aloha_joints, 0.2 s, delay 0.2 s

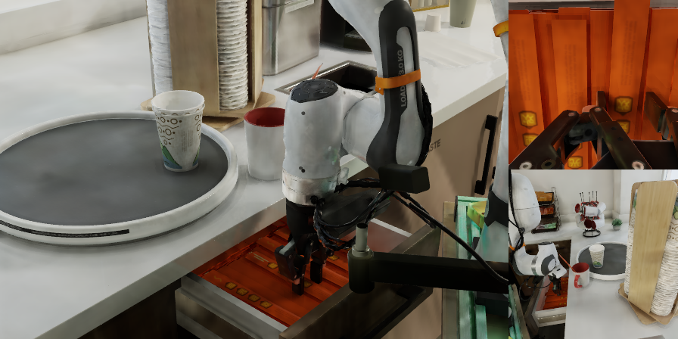R joints -1 21 -7 -160 -52 183 75, 323 25 -118, 0 0 -100, 51 86 1, 44. Camera 177 1014 613, 21 -86 -46, -97 -23 0
[-0.020, 0.373, -0.118, -2.791, -0.905, 3.200, 1.306, 0.49]

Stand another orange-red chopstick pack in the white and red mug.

[-0.025, 0.382, -0.099, -2.774, -0.894, 3.182, 1.309, 0.04]
